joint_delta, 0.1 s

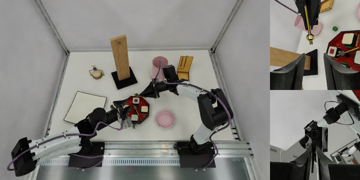R joints 23 97 56 -5 -69 84, 246 -12 204, -13 96 -26, -59 -29 -75, 6. L joints -58 42 18 15 -2 52, 187 66 208, 54 -83 -16, -60 -24 -76, 36. Camera -160 2 970, 49 3 -87, 0 -100 -3

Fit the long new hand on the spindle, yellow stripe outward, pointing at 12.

R507491498504469502494 L498489497529511514501
